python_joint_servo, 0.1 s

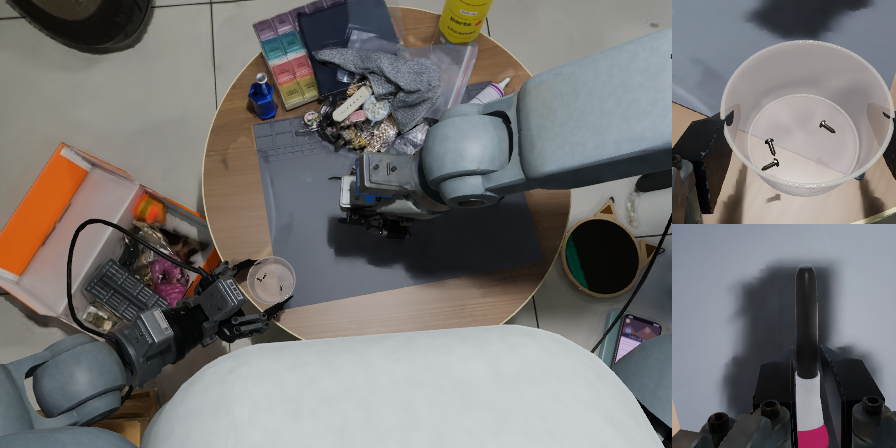R joints -125 -60 65 126 87 -27 0, 290 -45 56, 1 30 -95, 100 -8 -2, 14. L joints 106 -4 -7 -133 -34 -5 -5, 217 94 47, 41 -71 -57, -87 -50 1, 64. Camera 103 15 915, 21 -2 -98, -8 -100 0
right.servo_j([-2.185, -1.053, 1.131, 2.194, 1.525, -0.466, -0.007])
right.gripper.move(0.014)
left.servo_j([1.858, -0.064, -0.128, -2.328, -0.591, -0.080, -0.083])
left.gripper.move(0.064)

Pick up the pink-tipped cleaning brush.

right.servo_j([-2.160, -1.127, 1.112, 2.175, 1.582, -0.470, 0.002])
right.gripper.move(0.000)
left.servo_j([1.779, -0.153, -0.150, -2.304, -0.575, 0.008, 0.035])
left.gripper.move(0.061)
